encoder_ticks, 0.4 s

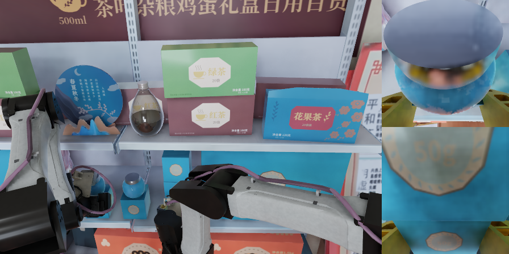R joints 57 193 103 77 56 9, 389 97 -259, 99 1 -12, 1 -100 1, 68. L joints 25 166 45 87 20 12, 381 366 -225, 86 2 -52, 3 -100 1, 70. Camera -238 8 364, 88 6 -47, 5 -100 -3
2696,4240,3221,2928,2681,2155,68,2334,3933,2561,3038,2280,2188,70

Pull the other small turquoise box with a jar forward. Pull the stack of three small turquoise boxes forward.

2696,4237,3218,2928,2670,2158,91,2333,3926,2562,3036,2279,2187,94
